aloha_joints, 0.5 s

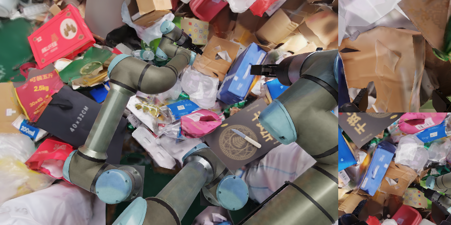R joints 44 -127 111 -97 -71 -41, 373 -279 726, 49 -2 -87, 1 100 -2, 88. L joints 69 -13 50 -151 -126 16, 830 -136 169, 8 -65 -75, 72 56 -41, 87. Camera 62 18 1253, 29 1 -96, 5 -100 0
[1.199, -0.221, 0.875, -2.629, -2.203, 0.280, 1.00, 0.771, -2.219, 1.941, -1.685, -1.236, -0.710, 1.00]

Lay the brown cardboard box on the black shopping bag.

[1.183, -0.183, 0.836, -2.639, -2.190, 0.247, 1.00, 0.771, -2.219, 1.941, -1.685, -1.236, -0.710, 1.00]
